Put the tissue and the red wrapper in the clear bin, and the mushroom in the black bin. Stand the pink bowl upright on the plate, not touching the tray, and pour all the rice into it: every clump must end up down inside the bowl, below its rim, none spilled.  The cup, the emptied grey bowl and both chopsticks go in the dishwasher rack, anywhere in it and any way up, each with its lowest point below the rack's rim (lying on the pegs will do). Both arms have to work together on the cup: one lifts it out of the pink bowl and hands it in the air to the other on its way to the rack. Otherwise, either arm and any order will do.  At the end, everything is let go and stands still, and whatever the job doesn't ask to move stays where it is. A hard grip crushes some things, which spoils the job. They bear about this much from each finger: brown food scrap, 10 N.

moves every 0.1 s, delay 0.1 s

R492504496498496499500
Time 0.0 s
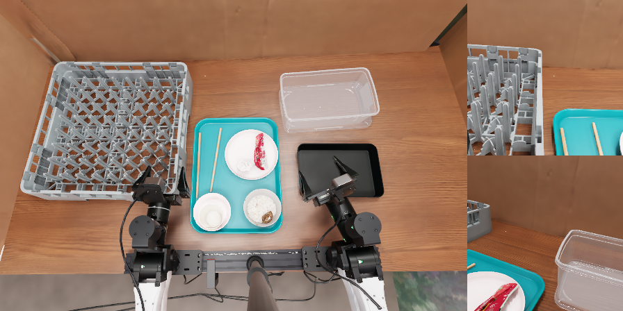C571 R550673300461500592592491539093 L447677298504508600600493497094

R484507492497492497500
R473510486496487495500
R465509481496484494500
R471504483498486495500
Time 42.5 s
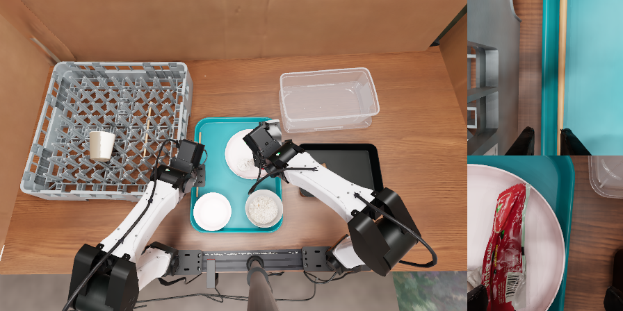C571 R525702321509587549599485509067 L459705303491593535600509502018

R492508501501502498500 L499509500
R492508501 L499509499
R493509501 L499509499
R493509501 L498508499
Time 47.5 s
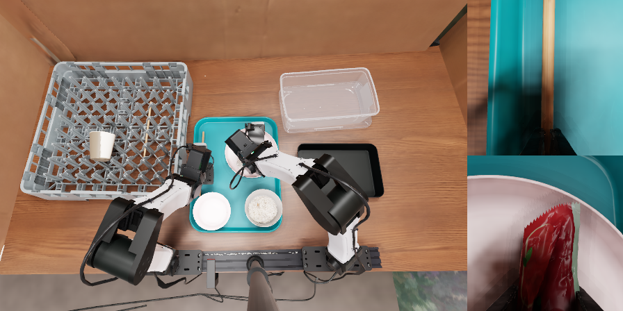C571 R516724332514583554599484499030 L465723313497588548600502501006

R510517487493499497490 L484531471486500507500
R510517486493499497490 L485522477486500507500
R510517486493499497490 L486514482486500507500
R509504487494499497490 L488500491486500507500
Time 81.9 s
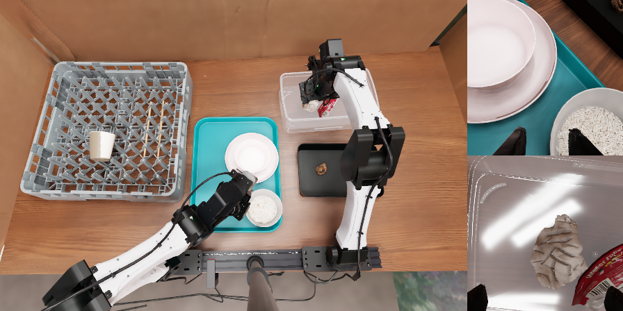C571 R561703369495596527599501517068 L504697289550569552578491438027

R502460506508501501500 L497509490498501497500
R502461505507500501500 L497509490498501497500
R502460505507500500500 L496510489498501497500
R502460506508500501500 L497509489499501496500
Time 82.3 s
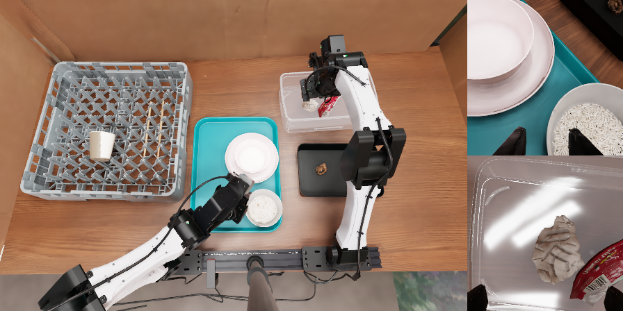C571 R561699370495596528599501517068 L503698286552566553578488438027

R502462506507501501500 L497509489499501496500
R503464504506501500500 L496509490498501498500
R503467506507501500500 L496509492
R503475504506501500500 L497508494
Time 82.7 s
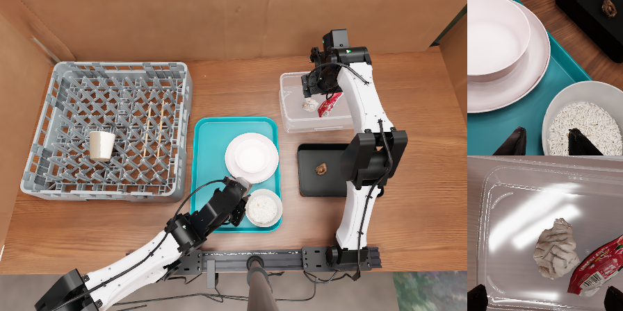C571 R561694370494595529599501517068 L503697285555563554577485439027

R503478503505501500500 L497510493
R503478503505501500500 L498510493
R503478503505501500500 L498510494
R503478503505500500500 L497510494
R503478503505500500500 L497510494
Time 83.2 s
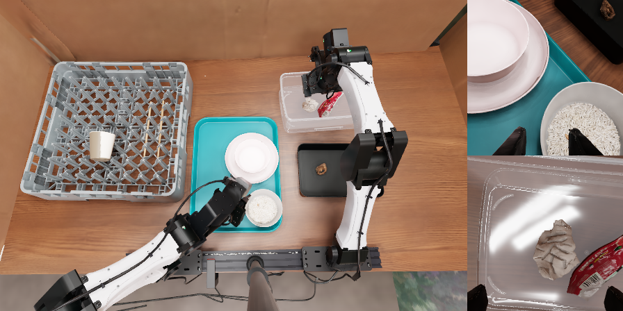C571 R561693370494595530599500517068 L503697285555563554577485439027

R503479503505501500500 L497510494
R503480502504501500500 L497510494
R502480502504501500500 L497510494
R502480502505500500500 L497510494
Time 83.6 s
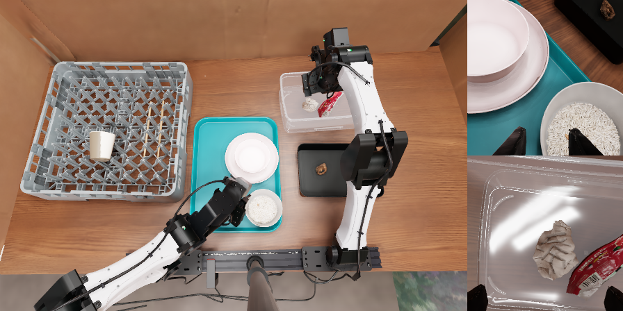C571 R561693371494595530599500517068 L503698285555563554577485439027

R503482502504500500500 L498508495
R503482502504500500500 L500504497
R502482502504501500500 L501501499
R502482502504501500500 L501501499
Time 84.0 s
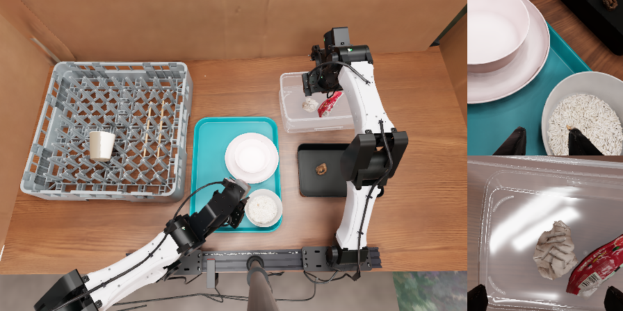C571 R561693371494595530599500517068 L502700284555565553577485438027

R502482502504501500500
R502482502504500500500
R502482502504500500500
R502483502504500500500
R502484501504501500500
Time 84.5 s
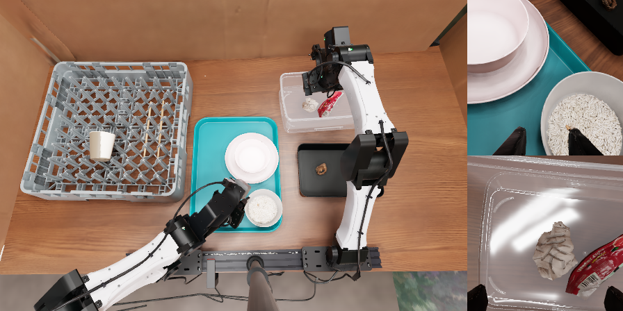C571 R561692371494595531599500517068 L502700283555565553577484438027

R502485501504501500500
R502485501504501500500
R502485501504500500500
R502485501504500500500
R502485501504500500500
R503484497503500502500 L504512504
R504483494503500503500 L508524507
R505484488502500504500 L509536508
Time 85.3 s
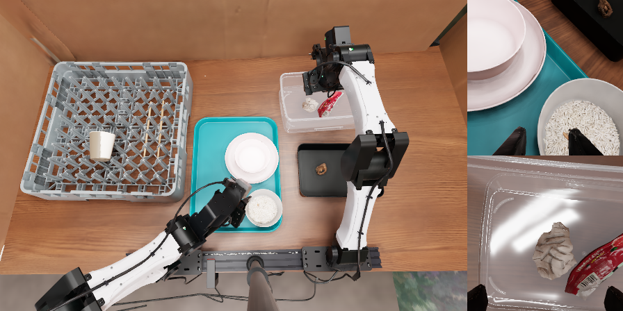C571 R561691371494595532599501517068 L504700285557562554576483438027

R504487482501499506500 L508544506498500503500
R503490477499498507500 L507536506
R503490474499498509500 L505533504498500503500
R503489473499498510500 L503524503498500503500
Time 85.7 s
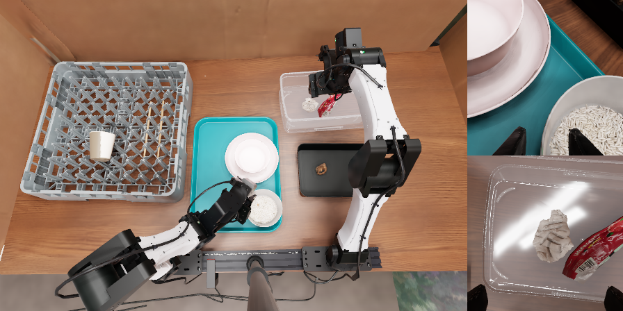C571 R563688366490594532599505516068 L508711287557562553577483438027

R502489472499497511500 L503518503
R501489472499497511500 L502509502
R500490471499496511500 L500507500
R500490471499496511500 L500504500499500502472
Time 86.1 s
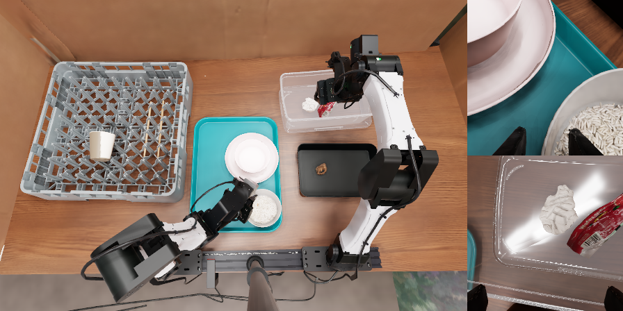C571 R566685358482594530598514516068 L509717288557563553577483438027

R500490470499496511500 L500504501500500502472
R500490469498497511500 L500503501500500502489
R500491469498497511500 L499504501500500502490
R500492470498496511500 L498505501500500503490
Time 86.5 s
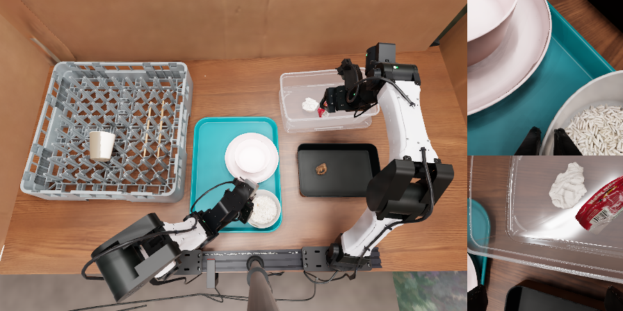C571 R569682348471592528595525517068 L509717288558563552576482438010

R500492470498496512500 L498505501
R499492471498496511500 L502495505501500501490
R498492473499496511500 L506484508503500498490
R497493477500496510500 L505470509504500498490
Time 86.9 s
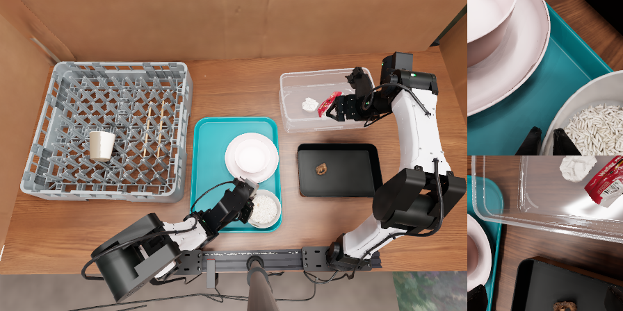C571 R571680340462589525592534517068 L510716288558563552576481438010

R497494480500497508500 L503459509504499498491
R496496483500497507500 L505452511505499496491
R496496486500497506500 L507449514507499495492
R496497488499498506500 L505455513506499496492
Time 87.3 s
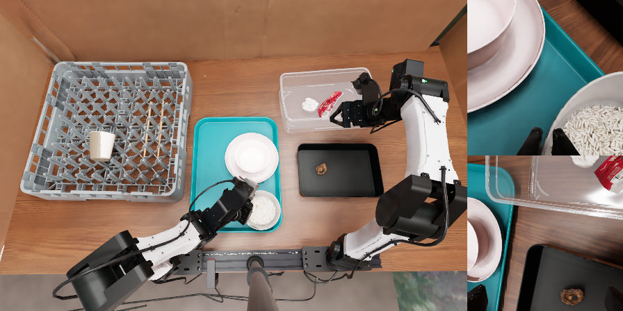C571 R572678335457587524590540518068 L509710287557565550576482437009

R496498489499498505500 L503462512505499497492
R496498490499498504500 L503465513505499497492
R496498491500498504500 L503467513505499496492
R496498492500499503500 L504472512505499496492
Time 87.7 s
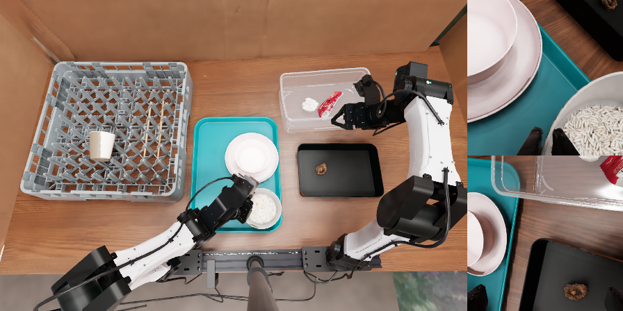C571 R572678333454586523589542519068 L508704287556565551576483437009

R496498492500499503500 L504473511505499496492
R496499492499499503500 L504474509504499497492
R496499491499499504500 L504472510504499497492
R496499491499499504500 L504470511505499496492
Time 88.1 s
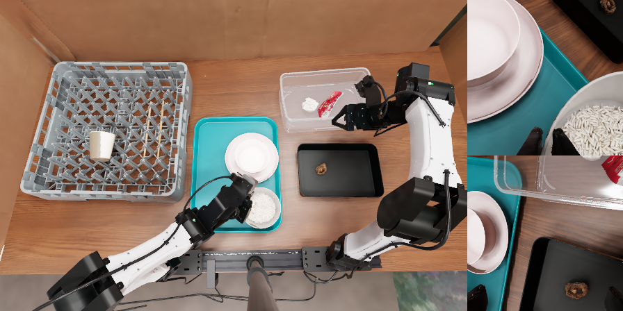C571 R572677332453585523588543520068 L507701287556566551576483438009

R496499491499499504500 L504471511505499496492
R496499493499499503500 L504475510504499497492
R496499494 L505477510504500497492
R496499494 L505479511504499496492
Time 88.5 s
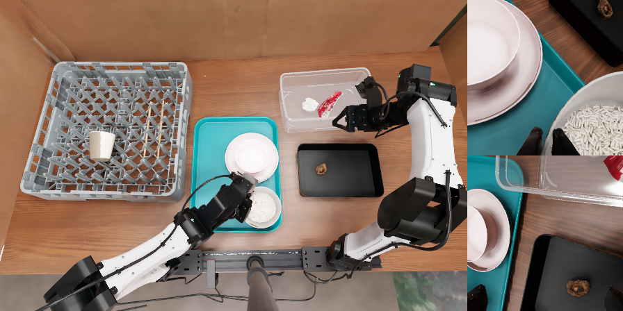C571 R572677331452585523588544520068 L507699287556565551576483438009

R496499495 L505480510505499496492
R496499495 L504480510504499497492
R496499495 L504480510504499497492
R496499495 L505480510505500496492
R496499495 L505480510505500496492
R496500496 L504480510504499497492
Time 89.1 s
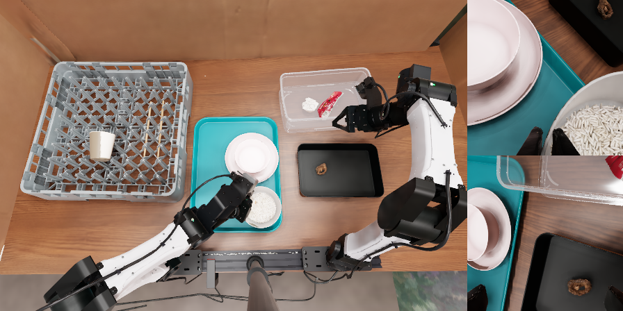C571 R572677331452585522587545520068 L507699287556566551576483438009

R498500497 L504480510504499497492
R499500498 L504480510504499496492
L505480510505499496492
L505480510504499496492
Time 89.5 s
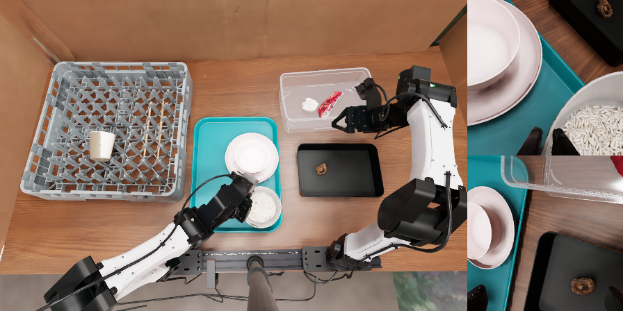C571 R572677330451584522587546520068 L507699287556566551576483438009

L504480510504499496492
L504480510504499496492
L505480510505499496492
L505480510505499496492
L504480510504499496492
L504480510504499497492
L505480510504499496492
L505480510504499496492
L505480510504499496492
L504480510504499496492
L505480510504499496492
L505480510504499496492
L503478520506502500492
L500475530507505505492
L499473541508510510492
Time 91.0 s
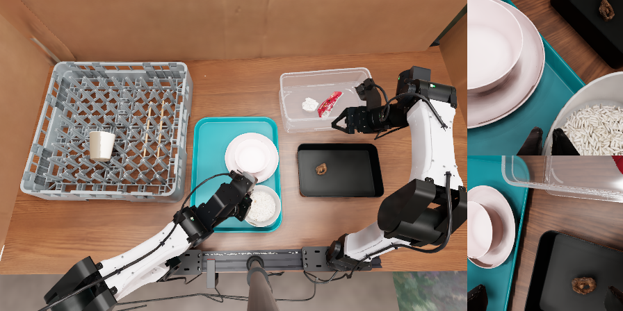C571 R571677330450584522587546520068 L507698289555566551577484438008

L499473545509514513492
L502476536509514510492
L502476536510515511492
L499477539510516513492
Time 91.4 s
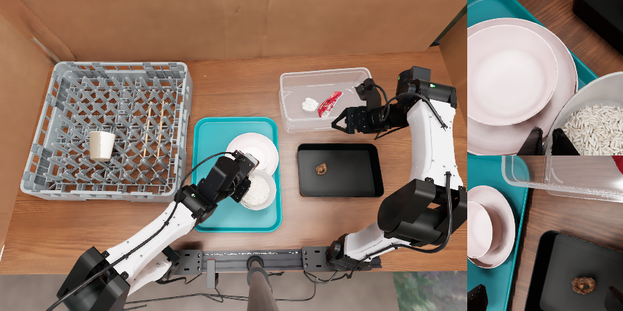C571 R571677330450584522587546520068 L505695301550572548572496431008

L499478536510513510492
L499478538511514512492
L497480540510515515492
L495480548512515518492
